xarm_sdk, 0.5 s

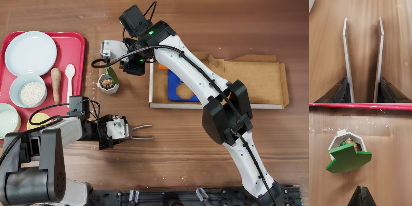R 405 141 120, 4 52 -85, 100 -2 3, 0. L 209 137 17, 6 -74 -67, -100 -7 -1, 33. Camera 45 44 905, 29 0 -96, -2 -100 -1
right.set_servo_cartesian([405.4, 140.9, 119.6, 178.1, -31.2, 89.6])
right.set_gripper_position(0)
left.set_servo_cartesian([209.0, 137.5, 17.3, -178.8, -47.7, -87.0])
left.set_gripper_position(294)

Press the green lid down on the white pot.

right.set_servo_cartesian([403.9, 142.4, 120.9, 179.7, -32.5, 88.7])
left.set_servo_cartesian([208.1, 134.3, 17.0, -179.5, -48.9, -87.0])
left.set_gripper_position(471)
